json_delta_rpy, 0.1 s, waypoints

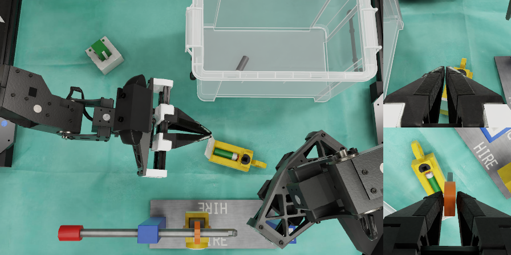R -132 -122 194, -3 8 -100, -80 60 7, 9. L -45 -11 166, -5 -95 -32, -100 5 2, 0. Camera -132 2 687, 19 1 -98, 1 -100 -1

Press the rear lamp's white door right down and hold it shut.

{"right": {"position": {"x": 45.2, "y": 8.8, "z": -53.8}, "rotation": {"roll": -3.8, "pitch": -1.9, "yaw": 18.6}, "grip": 0.00}, "left": {"position": {"x": 1.2, "y": 16.0, "z": -63.4}, "rotation": {"roll": -3.1, "pitch": -0.1, "yaw": 1.3}}}
